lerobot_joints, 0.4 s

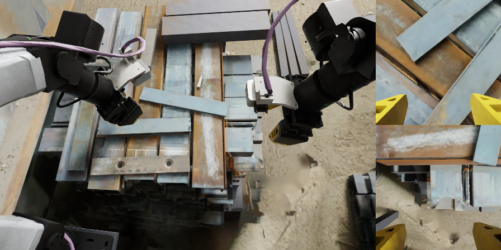R joints 17 96 71 -60 -24 -77, 278 -124 99, -6 41 -91, 100 9 -2, 61. L joints -9 90 55 -39 14 34, 311 191 64, 24 -28 -93, -71 -71 3, 58. Camera 52 -2 554, 41 9 -91, 11 -99 -5
{"right_j1.pos": 17.1, "right_j2.pos": 95.9, "right_j3.pos": 70.5, "right_j4.pos": -60.1, "right_j5.pos": -24.0, "right_j6.pos": -76.9, "right_grip.pos": 65, "left_j1.pos": -8.6, "left_j2.pos": 89.8, "left_j3.pos": 55.4, "left_j4.pos": -39.0, "left_j5.pos": 14.1, "left_j6.pos": 33.6, "left_grip.pos": 61}

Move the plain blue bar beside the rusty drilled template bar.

{"right_j1.pos": 17.1, "right_j2.pos": 95.9, "right_j3.pos": 70.5, "right_j4.pos": -60.1, "right_j5.pos": -24.0, "right_j6.pos": -76.9, "right_grip.pos": 66, "left_j1.pos": -14.3, "left_j2.pos": 99.7, "left_j3.pos": 68.6, "left_j4.pos": -44.4, "left_j5.pos": 18.9, "left_j6.pos": 49.6, "left_grip.pos": 61}
